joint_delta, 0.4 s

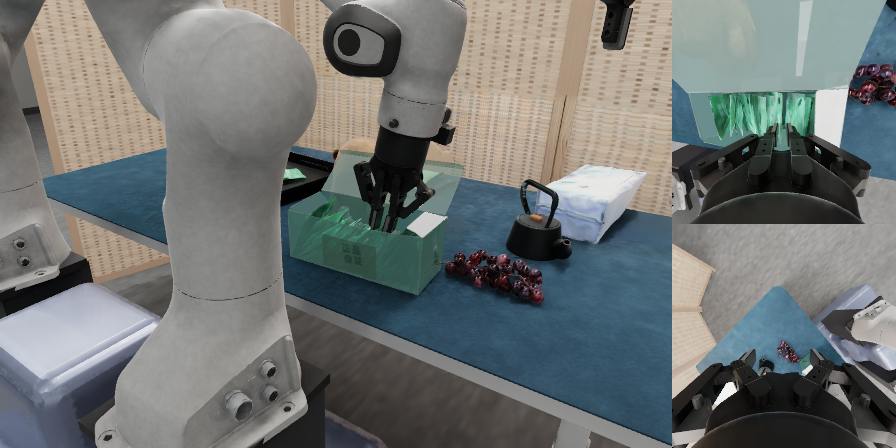R joints -23 -23 -19 -130 -8 107 50, 305 -560 364, -1 1 -100, -73 69 1, 85. L joints -28 36 -35 -105 29 120 -124, 317 -257 92, -1 20 -98, 2 -98 -20, 15. Camera -301 -589 392, 76 52 -40, 56 -83 0

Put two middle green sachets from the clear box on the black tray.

L502498501493502505500499
